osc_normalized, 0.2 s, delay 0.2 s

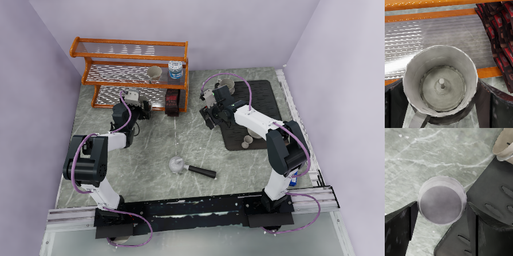R 386 -109 73, 45 35 -82, 60 -80 -1, 62. L 476 219 99, 93 -26 -26, -27 -96 0, 75. Camera -100 17 957, 45 -3 -89, -7 -100 0

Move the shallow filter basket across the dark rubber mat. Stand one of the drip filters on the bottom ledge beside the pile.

[-0.002, -0.001, -0.090, 0.003, 0.002, -0.003, -0.03, 0.137, -0.024, -0.064, 0.000, 0.000, 0.000, -0.33]
